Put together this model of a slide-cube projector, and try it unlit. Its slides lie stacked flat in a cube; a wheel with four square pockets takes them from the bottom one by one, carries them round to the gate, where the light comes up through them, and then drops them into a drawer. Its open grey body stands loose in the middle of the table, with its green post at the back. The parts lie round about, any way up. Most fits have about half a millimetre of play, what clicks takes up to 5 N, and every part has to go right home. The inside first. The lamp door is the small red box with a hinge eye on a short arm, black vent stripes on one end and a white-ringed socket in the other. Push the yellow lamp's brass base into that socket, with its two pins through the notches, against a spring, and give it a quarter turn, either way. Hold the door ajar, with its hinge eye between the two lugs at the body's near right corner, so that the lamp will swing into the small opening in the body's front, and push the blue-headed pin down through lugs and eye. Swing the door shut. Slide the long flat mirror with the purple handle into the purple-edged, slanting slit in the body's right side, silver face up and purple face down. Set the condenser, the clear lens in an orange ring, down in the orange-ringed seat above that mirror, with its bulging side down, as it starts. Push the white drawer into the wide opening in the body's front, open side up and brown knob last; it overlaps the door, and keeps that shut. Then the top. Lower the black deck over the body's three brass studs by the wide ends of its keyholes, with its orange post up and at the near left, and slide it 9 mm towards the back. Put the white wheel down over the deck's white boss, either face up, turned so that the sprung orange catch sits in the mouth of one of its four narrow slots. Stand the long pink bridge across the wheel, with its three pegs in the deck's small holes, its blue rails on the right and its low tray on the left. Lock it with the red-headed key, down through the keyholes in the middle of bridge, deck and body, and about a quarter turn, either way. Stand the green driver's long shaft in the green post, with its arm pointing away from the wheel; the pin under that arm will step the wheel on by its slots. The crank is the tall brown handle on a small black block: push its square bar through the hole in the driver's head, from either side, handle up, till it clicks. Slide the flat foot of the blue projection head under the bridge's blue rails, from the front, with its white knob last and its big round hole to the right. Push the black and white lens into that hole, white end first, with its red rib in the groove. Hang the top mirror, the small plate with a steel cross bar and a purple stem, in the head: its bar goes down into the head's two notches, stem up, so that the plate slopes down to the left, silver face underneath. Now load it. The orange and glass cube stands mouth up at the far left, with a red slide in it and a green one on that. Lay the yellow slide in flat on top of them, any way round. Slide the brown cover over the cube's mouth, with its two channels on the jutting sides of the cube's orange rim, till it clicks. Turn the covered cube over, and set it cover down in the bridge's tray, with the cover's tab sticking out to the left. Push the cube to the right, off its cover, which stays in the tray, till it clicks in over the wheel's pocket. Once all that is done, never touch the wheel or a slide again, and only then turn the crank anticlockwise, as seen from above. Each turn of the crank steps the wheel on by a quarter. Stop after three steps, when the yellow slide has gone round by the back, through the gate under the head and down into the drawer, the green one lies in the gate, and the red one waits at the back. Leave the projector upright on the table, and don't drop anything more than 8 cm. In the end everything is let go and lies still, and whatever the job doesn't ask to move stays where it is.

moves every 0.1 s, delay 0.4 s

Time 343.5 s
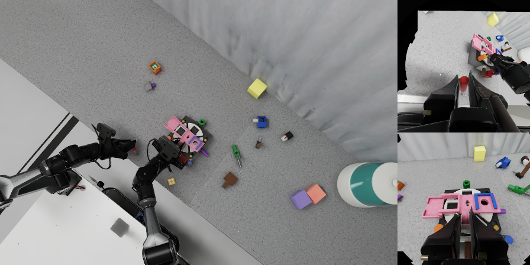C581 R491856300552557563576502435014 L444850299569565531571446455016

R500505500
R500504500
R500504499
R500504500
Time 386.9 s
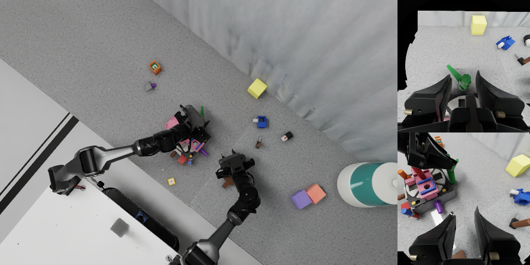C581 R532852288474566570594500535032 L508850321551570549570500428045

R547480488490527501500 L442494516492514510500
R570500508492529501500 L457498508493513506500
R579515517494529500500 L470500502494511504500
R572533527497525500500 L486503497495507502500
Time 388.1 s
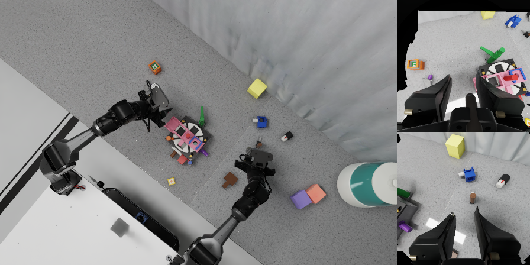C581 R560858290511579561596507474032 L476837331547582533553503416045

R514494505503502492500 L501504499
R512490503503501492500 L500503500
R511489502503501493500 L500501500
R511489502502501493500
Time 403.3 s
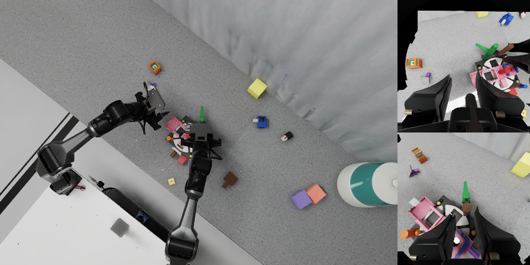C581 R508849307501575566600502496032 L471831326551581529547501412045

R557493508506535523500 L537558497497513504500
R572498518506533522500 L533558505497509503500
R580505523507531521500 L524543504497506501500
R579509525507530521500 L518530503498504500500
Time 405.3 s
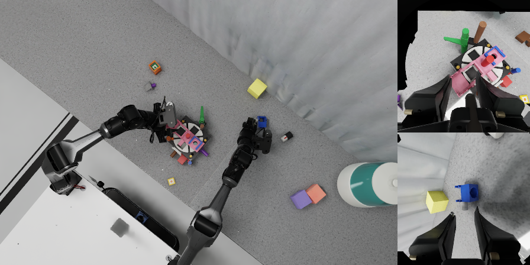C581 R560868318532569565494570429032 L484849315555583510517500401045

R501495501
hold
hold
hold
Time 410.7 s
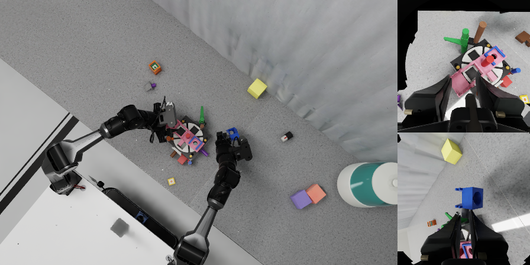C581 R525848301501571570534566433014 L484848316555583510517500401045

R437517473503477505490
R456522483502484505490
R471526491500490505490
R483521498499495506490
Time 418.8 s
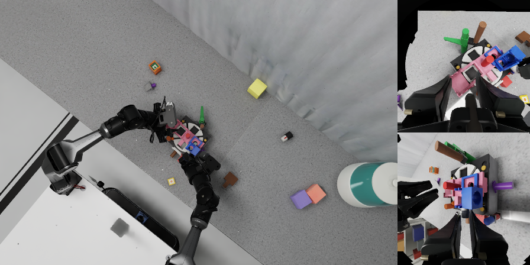C581 R495855287470566570556571457013 L484848315555583510517500401045

R507499509
R505499507
R505499507
R505499507501501500490
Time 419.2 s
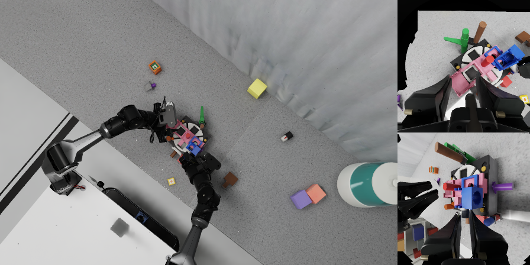C581 R496855288470566569556571457013 L484848315555583510517500401045

R505499506
R504499506
R504499506
R504499505501501501490
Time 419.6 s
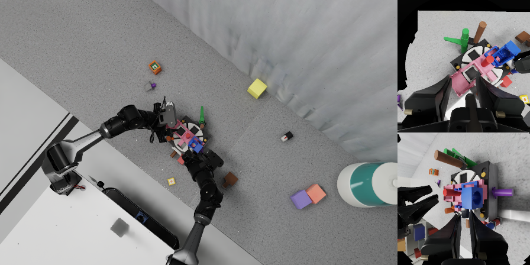C581 R497855290469566569555571457013 L484848315555583510517500401045

R503499504
R502499503
R502499502
R501499502
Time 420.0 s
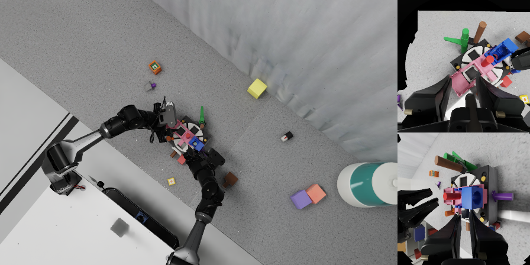C581 R499855292470565569555571457013 L484848315555583510517500401045

R501499502
R501499502
R501499502
R501499502
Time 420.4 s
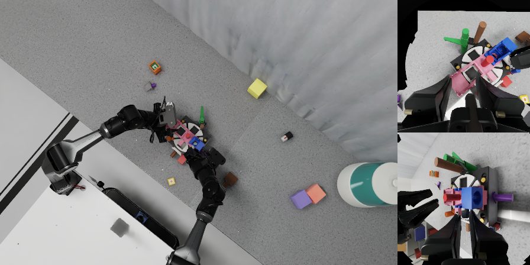C581 R499855292469565569554572457013 L484848315555583510517500401045

R501499502
R501499502
R501499502
R501499501
R501500501
hold
R501499500500500499524
R500499499500500500524
R499499499500500500518
R499500498
R500500497
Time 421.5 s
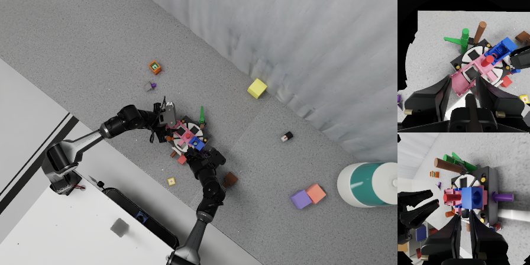C581 R499855292469565569554572456018 L484848315555583510517500401045

R500500497
R500500497
R500500497
R500500497
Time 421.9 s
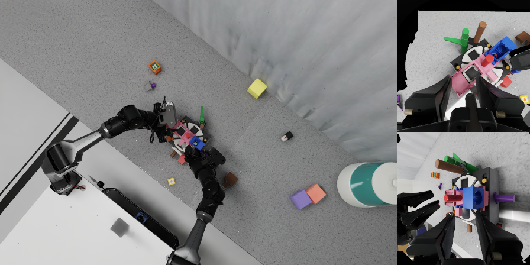C581 R499855292469565570554572457036 L484848315555583510517500401045

R500500497
R500500497
R500500498
R500500498
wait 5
R501490495 L500496490
R503481490 L500492480
R522477495506503494500 L501489459499499501500
R541477502513506488500 L500489443
R562485510518511480500 L499497436
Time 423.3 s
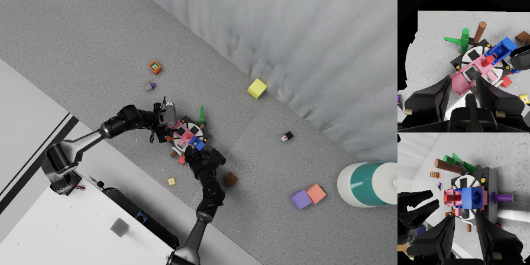C581 R499854292469565570554572457036 L484848315555583510517500401045

R575493516520515475500 L498505437
R581501517517519471500 L499510453501498499500
R583505516514521470500 L500511467
R584515511504523471500 L501507484501498498500
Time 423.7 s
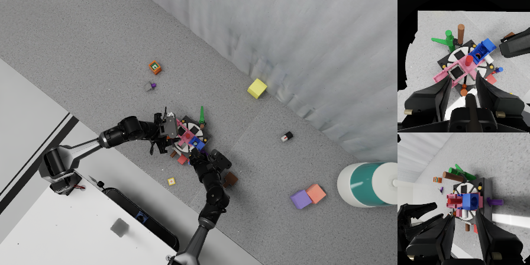C581 R510848290479561577559570460036 L485845299555583509516500401045

R583523506497525472500 L501504495
R583522506493526472500
R582514510492526470500
R580508514492524468500
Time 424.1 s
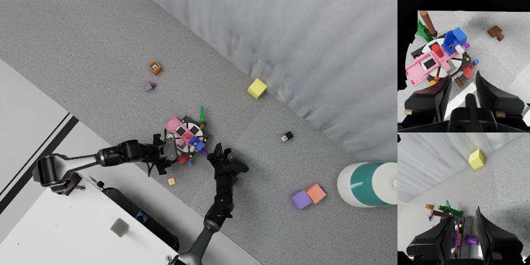C581 R536848295514548587571556458036 L485848285555583509518499402045

R579505516491523466500
R570508513490520468500
R561508509489517471500
R545504507492511478500
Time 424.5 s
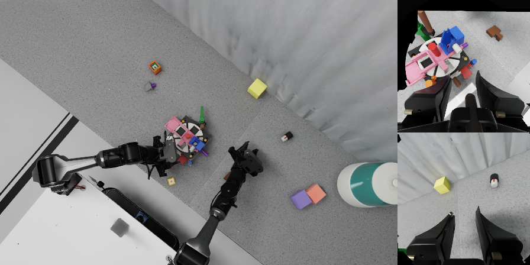C581 R565858296552546572566532432036 L485848285555583509518499402045

R531498509495505483500
R517488508498502488500
R510478505499500489500
R507475502500500490500
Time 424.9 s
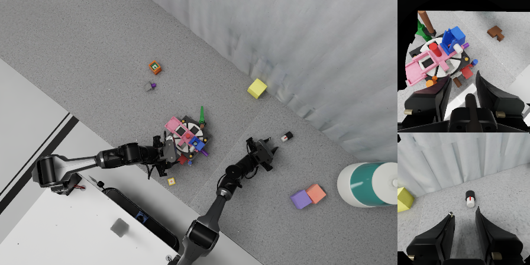C581 R585869299574539554556507417036 L485848286555583510518500402045

R505474502500499491500
R505474502500499491500
R505475502500499491500
R504477501500500492500
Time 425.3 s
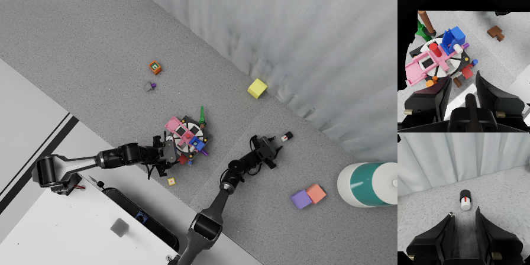C581 R587872300576539552554505416036 L485848286555583510518500402045

R503481501500500493500
R501486501500500496500
R500491502
R499496502
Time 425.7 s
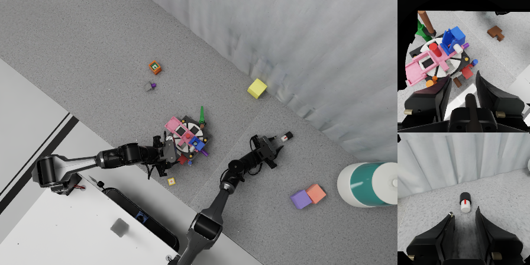C581 R588870300578536552555502416036 L485848286555583510518500402045

R498500501
R498502500
R498502500
R499502500
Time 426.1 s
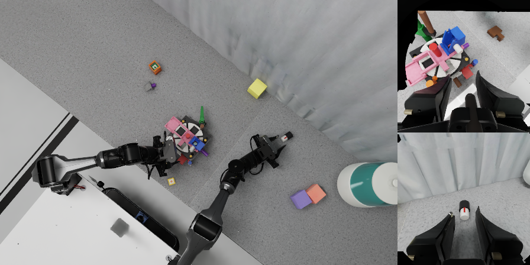C581 R589866301579532552555500417036 L485848286555583510518500402045

R499502500
R500502499
hold
hold
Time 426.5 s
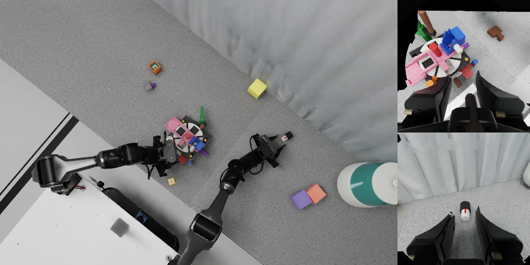C581 R589866301579532552555500417036 L485848286555583510518500402045

R503505502
R506509504
R508512505499499499500
R510514506
R510513505
R510511504
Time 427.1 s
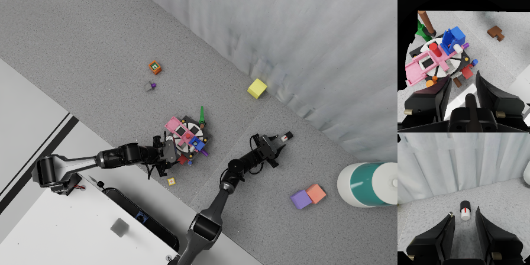C581 R589866301579532552555500416036 L485848286555583510518500402045

R508508503
R507506503
R505504503
R504503502
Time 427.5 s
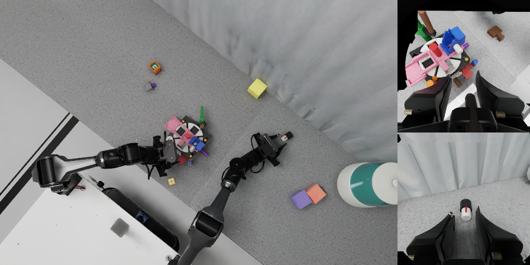C581 R591870303579532552555499417036 L485848286555583510518500402045

R503502501
R503502501
R503502501
R502502501
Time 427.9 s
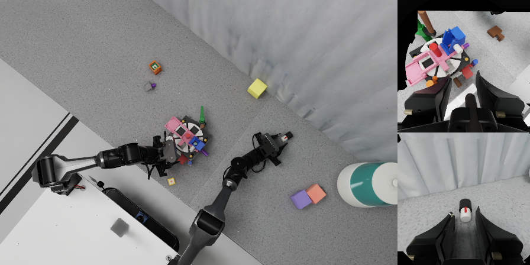C581 R592871303579532552555499417036 L485848286555583510518500402045

R502502500
hold
hold
hold
hold
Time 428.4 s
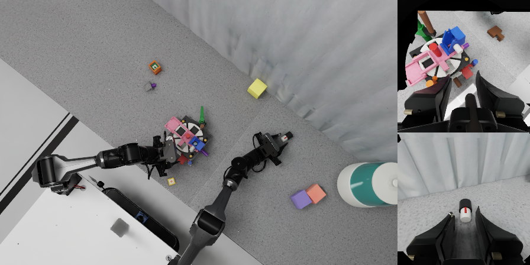C581 R593871303579532552555499417036 L485848286555583510518500402045

hold
R500500500500500500465
R500500500500500500465
R500500500500500500479
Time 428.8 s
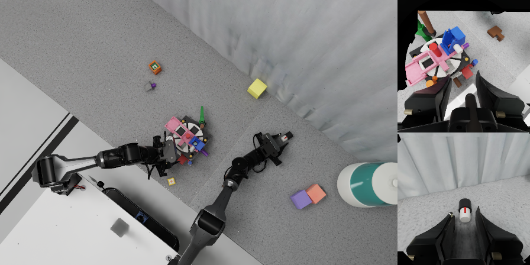C581 R593872303579532552556499417036 L485848286555583510518500402045

R500500500500500500483
R500500500500500500483
R500500500500500500483
hold
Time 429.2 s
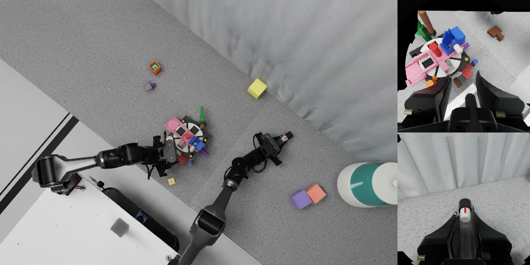C581 R593872303579532552556499417019 L485848286555583510518500402045

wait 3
R498490499 L498498500497495500500
R496481498 L496495500494491499500
R480471496495496495490 L491491500488481499500
R464463494491492490490 L487489500483475499500
R446463492485486484490 L484487500478468498500
R434464492481482479490 L483486501476465498500
R429468490480480476490 L482485502475462497500
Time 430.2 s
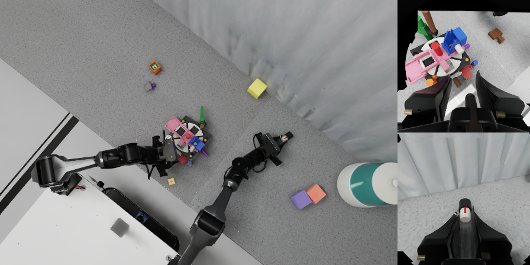C581 R592868302579533552556498417019 L484847286556582511527494404045

R428470488481479474490 L481486503474461498500
R428474487483479472490 L482487504474461498500
R430477485484480472490 L482488504474461498500
R430479485485479470490 L482487505475461497500
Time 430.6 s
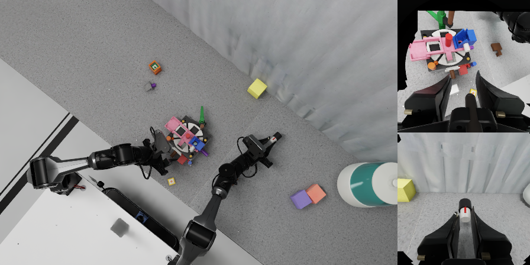C581 R573856301573529562569473432019 L479841286555583511559471424045

R430481485487479470490 L482486506476461497500
R430484485489479469490 L482486506476460497500
R430486486490479469490 L483487506476460497500
R430488486492478469490 L487490506478463497500
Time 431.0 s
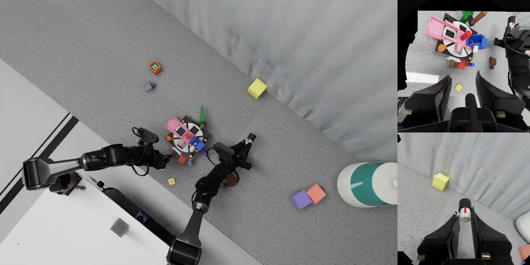C581 R547847297561523576572443460019 L473836285554584511581452466045

R430489486493478468490 L490494507480466497500
R429492486495477468490 L499507508487478499500
R429495487497477468490 L506517509493487501500
R429499487499476469490 L507518507498495502500
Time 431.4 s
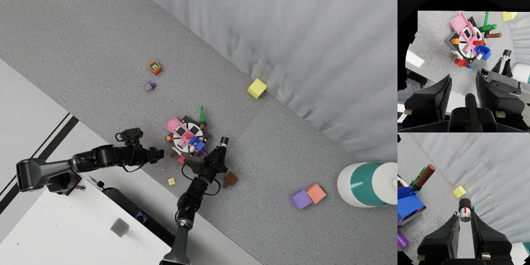C581 R522841293543517589557418489019 L467831286553584512582446517045

R429502488500475470490 L506516506500498503500
R438504489502478474490 L504513506500499503500
R446504490503481478490 L503511506500499503500
R461504492503487485490 L503511505500499503500
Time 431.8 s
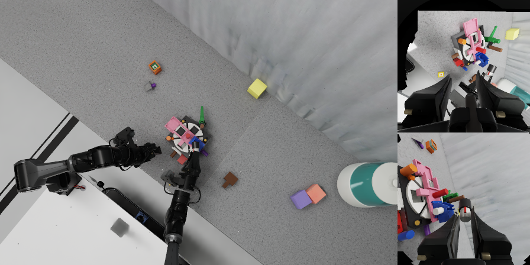C581 R496837288518512598526404507019 L466832286554583513575446538045

R471504493503491489490 L502511505500499504500
R486504497503496494490 L502510504500499503500
R495505500503499498490 L500506503
R501505503 L499502502
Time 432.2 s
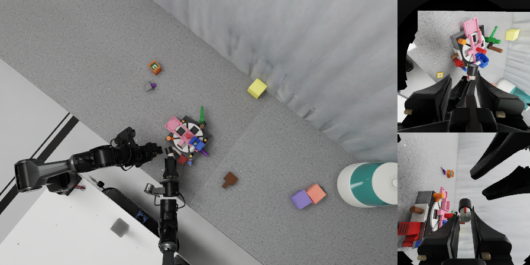C581 R476837283495510599498401510019 L467832286554584513575446538045

R502505503
R503505504501502502490
R503506504501502502490
R503506503
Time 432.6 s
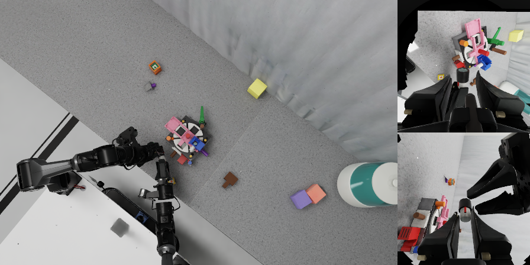C581 R471837282490510599491401509019 L467835287551585513576448539045

R503505502
R502502501
hold
hold
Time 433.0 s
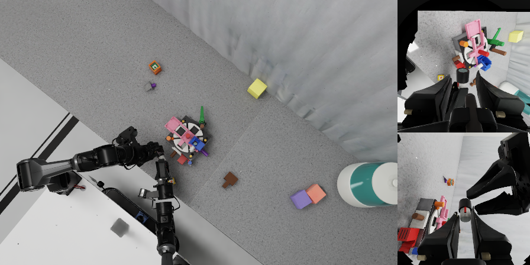C581 R471837282490508599491401508019 L467835287551585513576448539045

hold
hold
L503505501
L505510502
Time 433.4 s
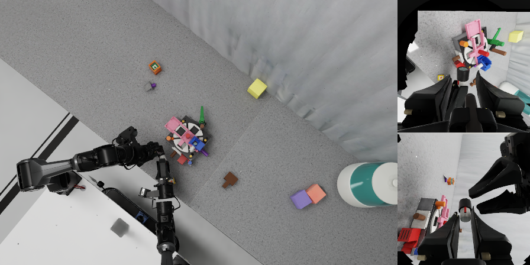C581 R472838282491508599492401507019 L467835287551585513576448539045

L508514503
L509515503
L509513502
L508511502
L507508502
L506506502
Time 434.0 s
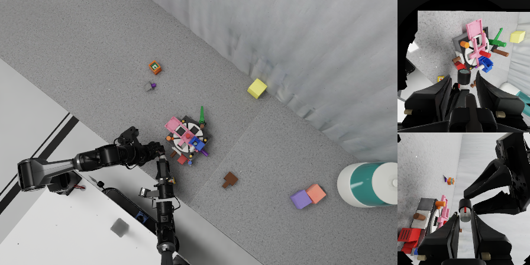C581 R472838282491508599492401507019 L469839288551585513576449539045

L504503501
L502501500
hold
hold
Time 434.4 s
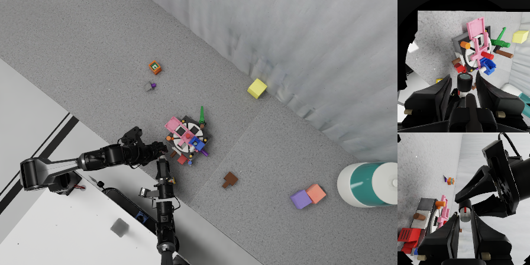C581 R472838282491508599492401507019 L471842289551585513576449539045

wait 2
L501499500501499499460
L501499500500499499460
L500499500500499500470
L500499500500500500475
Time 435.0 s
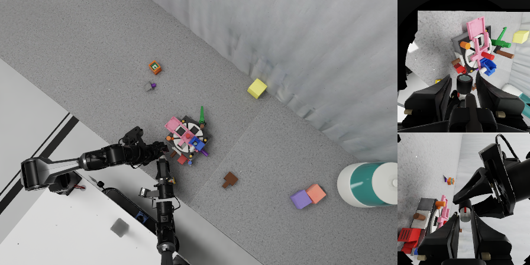C581 R472838282491508599492401507019 L471842289551585513576448539045

L500499500500500500475
L500499500500500500475
hold
hold
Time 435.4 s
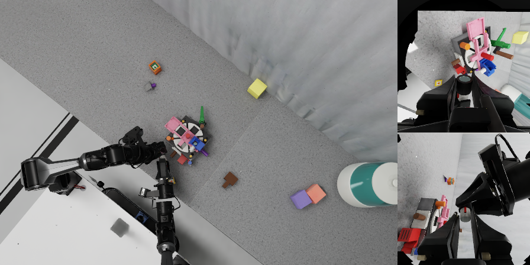C581 R472838282491508599492401507019 L471843289551585514576448540027

hold
hold
R500500500500500500517
R500500500500500500517
R500500500500500500514
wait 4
R501500491
